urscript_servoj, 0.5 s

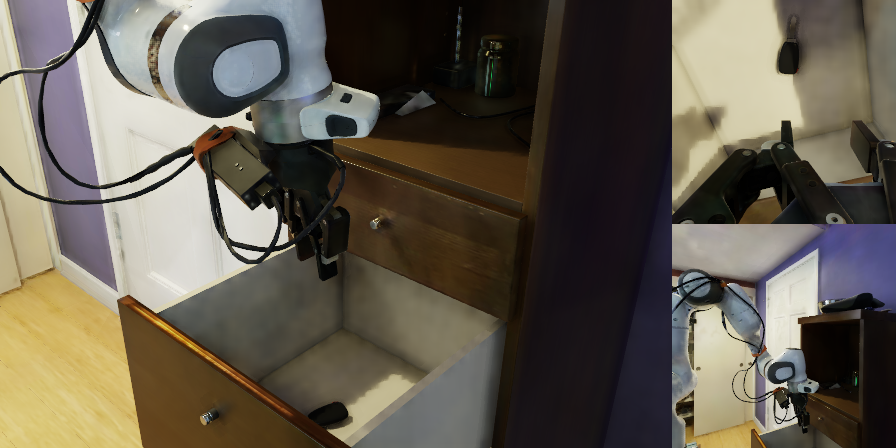R joints -26 3 22 -146 -2 157 10, 495 -33 114, 16 -1 -99, 19 98 2, 46. Camera 28 -562 512, 61 65 -45, 73 -69 0
servoj([-0.4614, 0.0497, 0.3914, -2.5398, -0.0370, 2.7360, 0.1767])
rq_move(120)

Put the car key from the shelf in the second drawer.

servoj([-0.3915, -0.1821, 0.3374, -2.5733, 0.3645, 2.6397, -0.5522])
rq_move(86)
